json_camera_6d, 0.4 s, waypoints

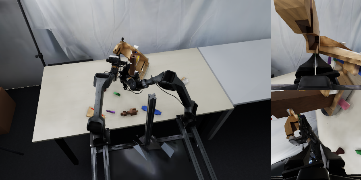R -108 -116 1375, -51 -43 74, -3 88 48, 30. L -130 -279 1488, 17 -84 51, 98 15 -8, 0. Camera 1146, 0 -63 -78
{"right": {"position": [-0.108, -0.116, 1.375], "rotation": [0.858, -0.224, 0.462, -0.031, 0.876, 0.482], "gripper": 0.030}, "left": {"position": [-0.130, -0.279, 1.488], "rotation": [0.008, -0.512, -0.859, 0.985, 0.153, -0.082], "gripper": 0.000}}

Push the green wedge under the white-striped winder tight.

{"right": {"position": [-0.108, -0.116, 1.374], "rotation": [0.857, -0.222, 0.464, -0.034, 0.876, 0.482], "gripper": 0.030}, "left": {"position": [-0.129, -0.278, 1.495], "rotation": [0.011, -0.528, -0.849, 0.984, 0.155, -0.084], "gripper": 0.000}}
